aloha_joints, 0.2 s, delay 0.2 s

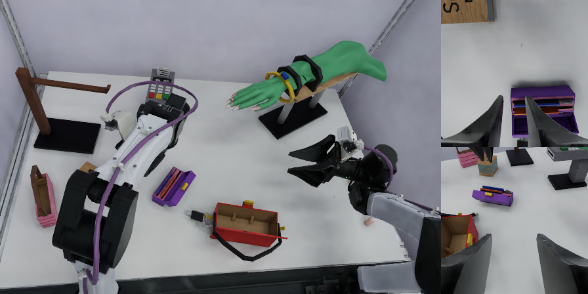R joints -6 79 31 51 -77 5, 300 -167 206, 31 95 3, 95 -31 -1, 50. L joints -24 101 85 -68 -29 -75, 330 225 127, 29 43 -86, 81 -59 -2, 26. Camera -118 200 859, 56 -21 -80, -11 -98 18
[-0.413, 1.754, 1.480, -1.186, -0.512, -1.316, 0.30, -0.098, 1.375, 0.540, 0.892, -1.348, 0.079, 0.57]

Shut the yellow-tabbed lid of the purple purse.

[-0.544, 1.830, 1.612, -1.329, -0.432, -1.522, 0.37, -0.098, 1.375, 0.540, 0.892, -1.348, 0.079, 0.57]
